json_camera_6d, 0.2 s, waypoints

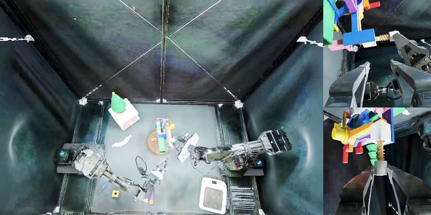R 63 174 958, -64 -15 75, -60 70 -38, 19. L 34 264 960, 48 -78 40, 12 -40 -91, 32. Camera 1256, 2 -44 -90
{"right": {"position": [0.063, 0.174, 0.958], "rotation": [0.471, 0.700, 0.537, -0.605, 0.699, -0.381], "gripper": 0.019}, "left": {"position": [0.034, 0.264, 0.960], "rotation": [-0.866, -0.490, 0.097, 0.121, -0.395, -0.911], "gripper": 0.032}}

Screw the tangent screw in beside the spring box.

{"right": {"position": [0.064, 0.175, 0.963], "rotation": [0.477, 0.703, 0.528, -0.609, 0.697, -0.378], "gripper": 0.000}, "left": {"position": [0.034, 0.264, 0.960], "rotation": [-0.866, -0.490, 0.097, 0.121, -0.395, -0.911], "gripper": 0.032}}
